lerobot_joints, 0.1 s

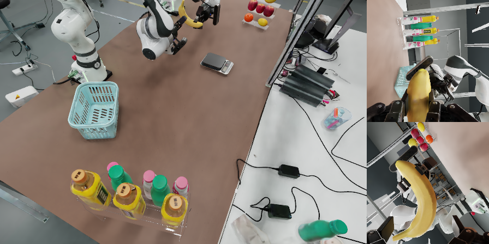R joints 16 4 2 -147 105 99 -28, 377 -132 294, -3 100 -1, -56 -2 -83, 88. L joints -19 26 -24 -119 -120 121 70, 441 -63 274, 3 -100 -1, -9 -2 100, 30. Camera 855 -1140 881, -21 54 -81, 89 45 7
{"right_j1.pos": 16.3, "right_j2.pos": 4.3, "right_j3.pos": 1.7, "right_j4.pos": -147.1, "right_j5.pos": 104.8, "right_j6.pos": 98.9, "right_j7.pos": -27.7, "right_grip.pos": 100, "left_j1.pos": -18.6, "left_j2.pos": 26.3, "left_j3.pos": -23.9, "left_j4.pos": -118.5, "left_j5.pos": -119.7, "left_j6.pos": 121.0, "left_j7.pos": 69.9, "left_grip.pos": 35}

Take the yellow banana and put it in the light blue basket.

{"right_j1.pos": 16.4, "right_j2.pos": 5.3, "right_j3.pos": 1.9, "right_j4.pos": -146.7, "right_j5.pos": 105.6, "right_j6.pos": 98.3, "right_j7.pos": -28.7, "right_grip.pos": 100, "left_j1.pos": -18.8, "left_j2.pos": 26.4, "left_j3.pos": -24.1, "left_j4.pos": -118.3, "left_j5.pos": -120.5, "left_j6.pos": 121.1, "left_j7.pos": 70.4, "left_grip.pos": 0}
